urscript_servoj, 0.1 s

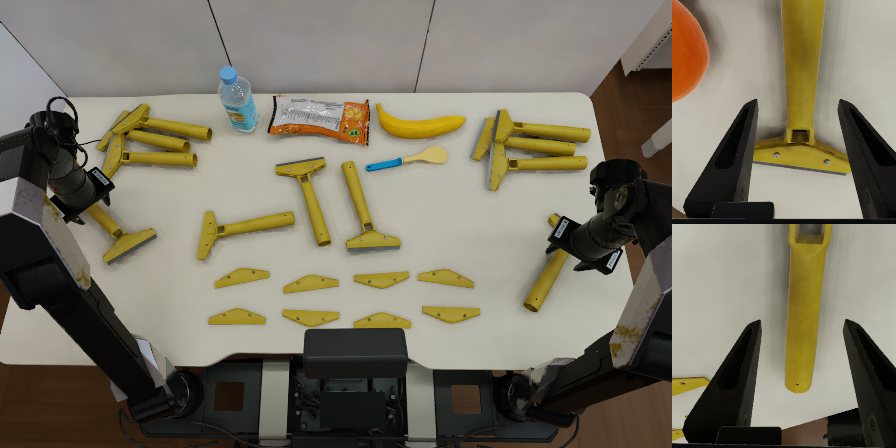R joints -16 102 -73 62 0 21, 239 -392 60, 1 1 -100, -57 -82 -1, 52. L joints 20 123 -103 66 11 -28, 332 489 61, 2 21 -98, 75 -65 -13, 53. Camera -3 2 857, 36 2 -93, 1 -100 -2
servoj([-0.2781, 1.7832, -1.2778, 1.0868, -0.0044, 0.3655]) # right
rq_move(119) # right
servoj([0.3489, 2.1458, -1.7903, 1.1573, 0.2005, -0.4807]) # left
rq_move(117) # left

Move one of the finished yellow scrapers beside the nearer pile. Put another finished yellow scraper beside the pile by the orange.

servoj([-0.2792, 1.7924, -1.2738, 1.0830, -0.0090, 0.3745]) # right
rq_move(120) # right
servoj([0.3481, 2.1471, -1.7746, 1.1412, 0.2075, -0.4810]) # left
rq_move(120) # left
